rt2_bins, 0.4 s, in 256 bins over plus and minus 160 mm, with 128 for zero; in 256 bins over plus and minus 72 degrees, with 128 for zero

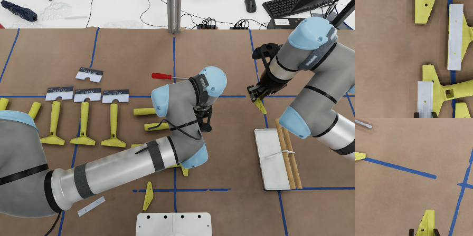R 512 -306 150, -1 0 -100, 24 -97 0, 28. L 475 -64 54, 6 12 -99, 9 99 13, 18. Camera 188 6 779, 36 -2 -93, -2 -100 2

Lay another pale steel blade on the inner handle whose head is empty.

0 128 128 128 128 128 128 255 128 130 118 128 128 128 255
